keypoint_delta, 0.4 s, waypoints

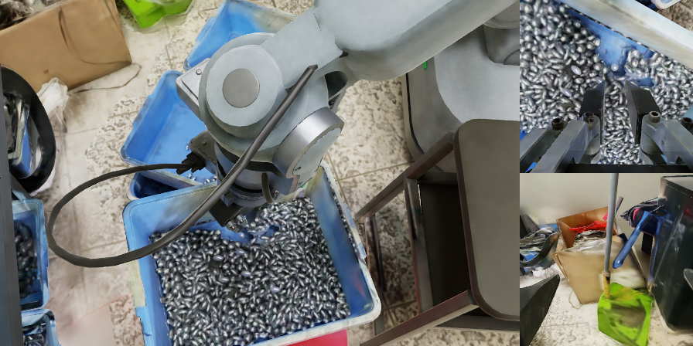R 19 598 1147, -94 28 -22, -22 2 97, 101. L -10 627 253, -7 100 6, 75 1 67, 17. Camera 1121, 2 89 46, 100 -2 0

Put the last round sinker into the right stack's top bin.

L496549504504501503497501497
